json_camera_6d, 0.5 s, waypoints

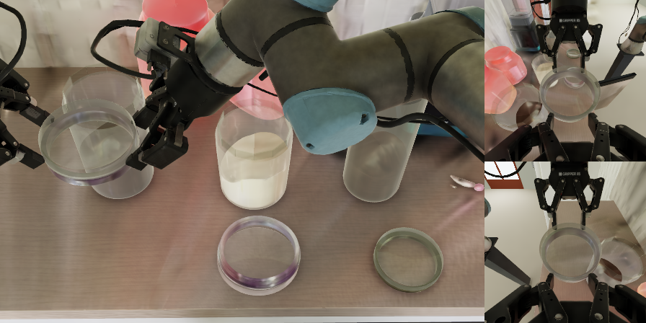R -128 -25 811, -61 49 62, -1 -79 61, 61. L -250 -26 806, 63 47 62, 1 79 -61, 60. Camera 861, -1 -61 -79
{"right": {"position": [-0.128, -0.025, 0.811], "rotation": [-0.791, -0.370, -0.487, -0.007, -0.791, 0.612], "gripper": 0.061}, "left": {"position": [-0.250, -0.026, 0.806], "rotation": [0.779, -0.386, -0.494, 0.009, 0.795, -0.607], "gripper": 0.060}}

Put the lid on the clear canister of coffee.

{"right": {"position": [-0.136, -0.056, 0.833], "rotation": [-0.784, -0.372, -0.496, -0.011, -0.792, 0.611], "gripper": 0.060}, "left": {"position": [-0.249, -0.056, 0.829], "rotation": [0.774, -0.387, -0.501, 0.003, 0.793, -0.609], "gripper": 0.060}}
